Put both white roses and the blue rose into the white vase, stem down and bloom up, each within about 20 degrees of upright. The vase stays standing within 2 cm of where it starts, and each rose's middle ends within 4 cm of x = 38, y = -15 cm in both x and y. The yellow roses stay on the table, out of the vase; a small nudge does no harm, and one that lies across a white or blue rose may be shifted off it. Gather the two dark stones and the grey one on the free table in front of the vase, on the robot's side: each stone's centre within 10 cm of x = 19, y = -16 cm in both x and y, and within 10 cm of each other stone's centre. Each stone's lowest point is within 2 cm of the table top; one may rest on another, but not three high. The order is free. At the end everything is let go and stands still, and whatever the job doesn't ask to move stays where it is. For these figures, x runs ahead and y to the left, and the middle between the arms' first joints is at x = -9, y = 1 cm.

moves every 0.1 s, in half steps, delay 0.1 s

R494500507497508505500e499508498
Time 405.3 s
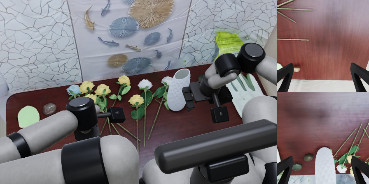C557 R554729389494600498403494478089e629674346 L468730363499600498526498403089e430642298

R483500526490528520500e496526493 L503498503
R470498556481558540500e493552481 L503498503
R473498586475582555500e489570470 L503498503
R492498606470594564500e484580458
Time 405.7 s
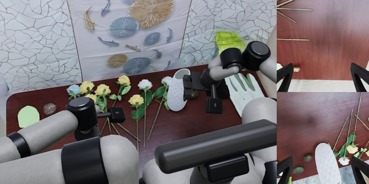C557 R551728397476597495403476506089e628680343 L468730363499600498526498403089e430642298

R525500614470600566500e482582452
R557504611474596559500e481572447
R570512587479580548500e484556452
R553512550485550531500e488536468
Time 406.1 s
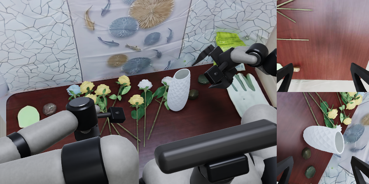C557 R557728420439579509445449566089e625693335 L468730363499600498526498403089e430642298

R522506518494520513500e493516486
R501498504501504504500
R497494503
R499494502
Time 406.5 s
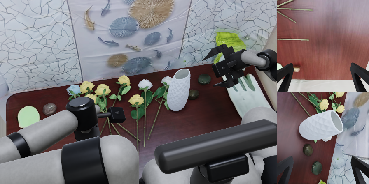C557 R563730423434574514460449576089e624697331 L468730363499600498526498403089e430642298

R499494502
R499494504
R497494503
R498496501
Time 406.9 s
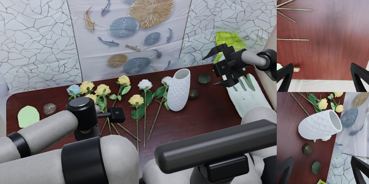C557 R563730424434573515461449576089e624697331 L468730363499600498526498403089e430642298

hold
R500502506499506504500e496504499
R505508526493520511500e490514499
R516518550488538520500e477526500
R524534571483554526500e464538503
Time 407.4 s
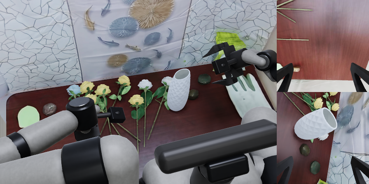C557 R563730427432570520471448580089e622699331 L468730363499600498526498403089e430642298

R531554579477564531500e453544506
R532570579471570531500e444548508
R533590571467572530500e437548512
R523602554464568527500e432544513
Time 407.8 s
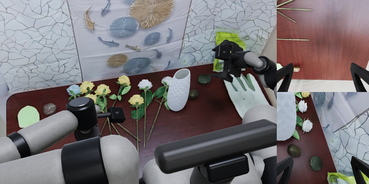C557 R569741443432560541521462590089e613708332 L468730363499600498526498403089e430642298

R510610534463562523500e432538515
R497606518462554519500e436532516
R486594505465544513500e442524515
R484572498473530509500e455516513
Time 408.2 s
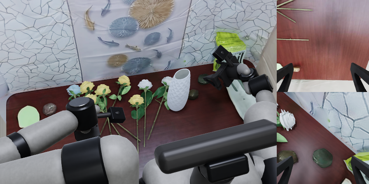C557 R572762449443563552562492578089e601715334 L468730363499600498526498403089e430642298

R486544496484516504500e471508509
R494520498494506500500e488504505
R498506499
R500504500
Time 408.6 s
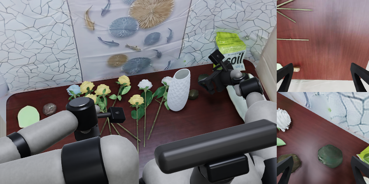C557 R569769448446566552570501571089e596717335 L468730363499600498526498403089e430642298

R501506498
R500506500
R501506498
R501504498
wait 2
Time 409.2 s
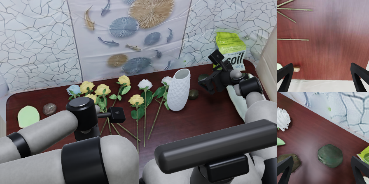C557 R569769448446566552570501571089e595716337 L468730363499600498526498403089e430642298

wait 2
R503522521500500500495
R503544542501500498495
R498532537500500500490
R490522522503500503490
R494528513504500501490
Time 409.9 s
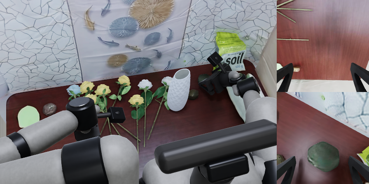C557 R570777453447568551571502571078e593714343 L468730363499600498526498403089e430642298

R498532501
R496514499500500500490
R496500501502498501490
R498500501501498502490
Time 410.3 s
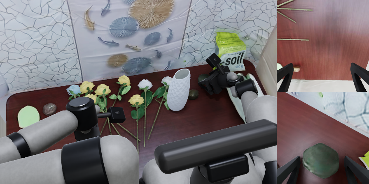C557 R570781454448568552571501571065e591713345 L468730363499600498526498403089e430642298

R498502499499500502490
R498500499499500502490
R496498499499500502490
R498498501502500501490
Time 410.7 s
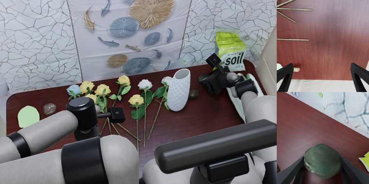C557 R570781454447567552571501571053e591713346 L468730363499600498526498403089e430642298

R498498501502500501495
R500500500500500500495
R499484496500500500495
R498470491500500500505
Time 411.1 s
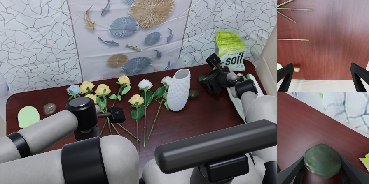C557 R570781454447567552571501571052e591713345 L468730363499600498526498403089e430642298

R497454489
R503454482
R502474486
R506492493
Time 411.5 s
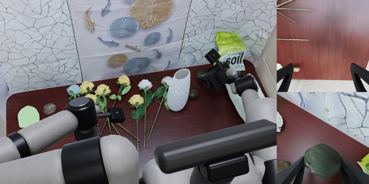C557 R567772452447567552570500571052e593715341 L468730363499600498526498403089e430642298

R507500498
R509502498
R507500498
R506498500
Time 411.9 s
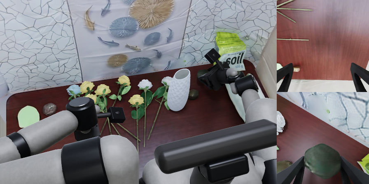C557 R567772452447567552570500572052e593715340 L468730363499600498526498403089e430642298

R506500500
hold
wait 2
R503500497501498498500e505500495
R506498485503492495500e523498485
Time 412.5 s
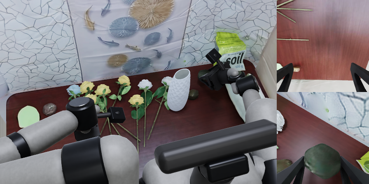C557 R568772452447567552570500571052e595715339 L468730363499600498526498403089e430642298

R507496467508480492500e547492473
R501496444511468489500e568484462
R485502417510460486500e581476454
R472508391506452487500e585464453
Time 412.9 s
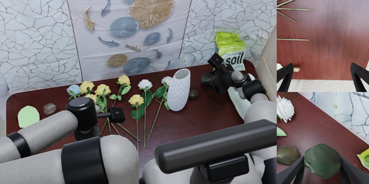C557 R570770444443567548559492581052e604713335 L468730363499600498526498403089e430642298

R459514369500448492500e587454455
R451518350495446497500e583444462
R445518336491446502500e572440470
R445516334488452505500e562440479
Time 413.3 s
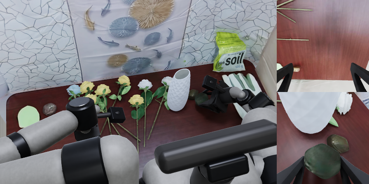C557 R561771419432569526527491596052e620704327 L468730363499600498526498403089e430642298

R454510349486460505500e547446488
R465506377486470505500e533458492
R479502424491482504500e519474497
R491502464497492503500e508488500
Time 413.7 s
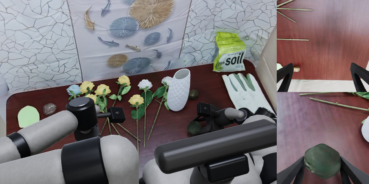C557 R553773392427568502502500600052e628695324 L468730363499600498526498403089e430642298

R494498490
R493498496
R495500497
R495500497
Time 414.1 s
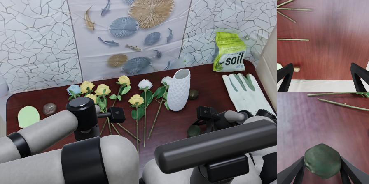C557 R553773390426568499500501600052e629693324 L468730363499600498526498403089e430642298

R495500497
R495500497
hold
hold
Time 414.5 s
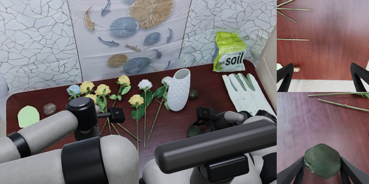C557 R553773389426567500500501600052e629694324 L468730363499600498526498403089e430642298

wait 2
R498512499
R500524500
R502540501
R505544505
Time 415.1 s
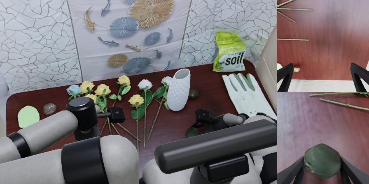C557 R552776388425566499500501600052e628695323 L468730363499600498526498403089e430642298

R498526506500500500518
R499508504500500500518
R501500504501498498512
R503502503
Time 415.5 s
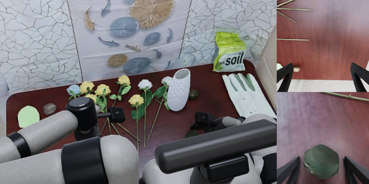C557 R552781389425566500501501600068e626699323 L468730363499600498526498403089e430642298

R504502501
R504504499
hold
R502484501
